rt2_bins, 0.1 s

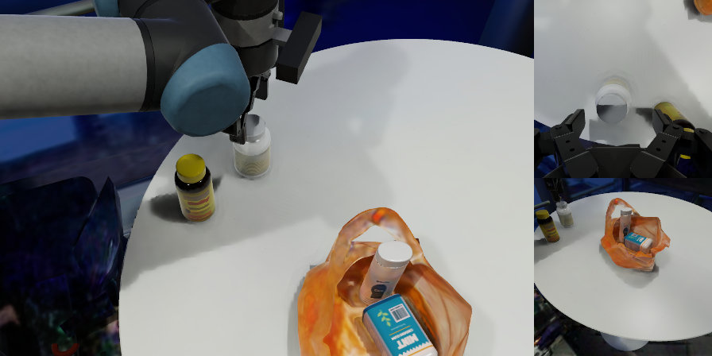R 480 164 132, 0 0 -100, -64 -77 0, 76. Camera 326 -328 730, 19 53 -83, 94 -34 0

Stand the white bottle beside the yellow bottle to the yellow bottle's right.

0 129 129 127 128 128 128 27
